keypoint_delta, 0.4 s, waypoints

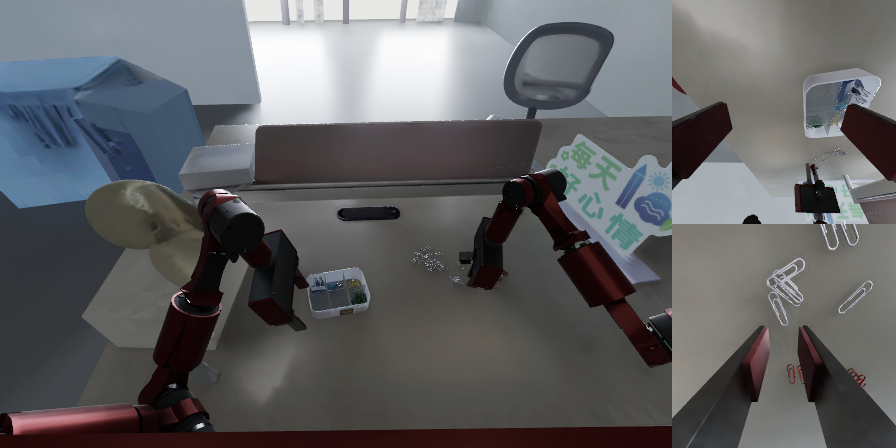R 350 691 489, -1 100 1, 32 -1 95, 23. L -80 590 355, 34 94 0, -1 0 100, 92. Base. Head 0 45. Camera 717, -1 71 71, 100 1 0

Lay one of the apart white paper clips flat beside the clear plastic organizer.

R493506501500500502497501493 L500500500500500496500500505 B500500500
